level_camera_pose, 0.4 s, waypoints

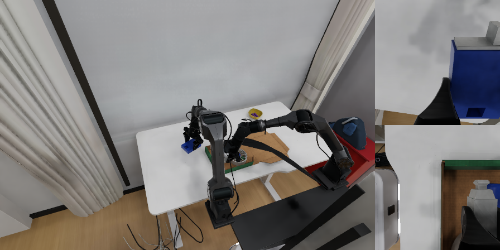R 215 876 644, -25 96 -10, -33 1 94, 21. L 16 836 717, -15 98 -16, 64 -3 -77, 64. Camera 961, 0 69 73, 100 1 0
R554719411475596490467501594021 L504709429485598484564497423064

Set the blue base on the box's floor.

R554733411475596490467501594009 L504709429485598484564497423050
